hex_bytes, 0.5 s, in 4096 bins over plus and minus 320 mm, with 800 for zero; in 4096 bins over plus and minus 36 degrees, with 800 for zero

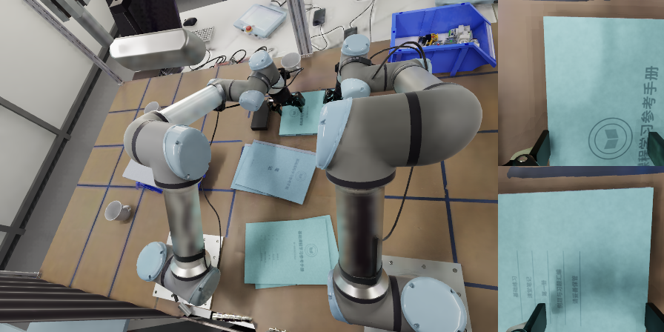R 70 900 659, -15 99 3, 97 15 -16, 88. L -131 902 693, 15 99 -2, 98 -15 -16, 88. Camera 927, -30 84 44, 94 34 0

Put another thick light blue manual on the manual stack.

7FE8417A88008008000008027BC7A880080080000D
